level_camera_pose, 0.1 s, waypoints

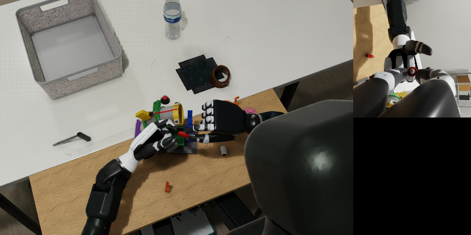R 26 864 419, -93 25 -25, -29 -95 14, 12, tips -22 59 215, -15 89 209, -21 60 145, -42 70 137, -64 81 133. L -6 842 412, 61 -78 -10, 34 15 93, 20, tips 24 97 184, 18 139 182, 26 99 132, 45 106 120, 66 117 112. Camera 1107, 0 88 48, 100 0 0
R507716355407525475471405514012t500500500i500500500m500500500r500500500l500500500 L498710353561422490534515593020t500500500i500500500m500500500r500500500l500500500

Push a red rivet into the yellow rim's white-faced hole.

R507716355406525475471405513000 L498719355542409501534517592029t500501500
